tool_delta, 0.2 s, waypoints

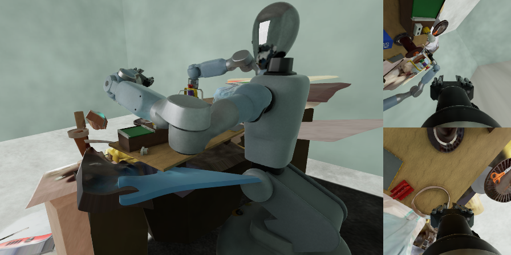R -5 348 1562, -8 98 17, -100 -8 3, 21. L -204 51 1016, 13 -9 99, -81 -58 5, 51. Camera 1052, 0 29 96, 100 1 0

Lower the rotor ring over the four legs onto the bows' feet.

R494501509499502502499 L500500500500500501500
